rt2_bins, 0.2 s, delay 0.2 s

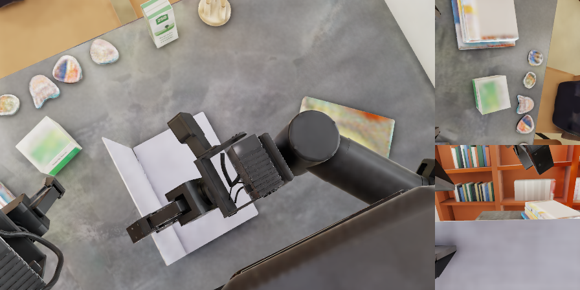R 224 154 189, -6 92 -40, 3 -40 -92, 65. L 342 315 215, 49 11 -87, 22 -98 -1, 107. Camera 178 47 919, 17 -8 -98, -42 -91 0

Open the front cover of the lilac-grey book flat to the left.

0 127 137 117 123 128 128 98 128 128 128 128 128 128 0
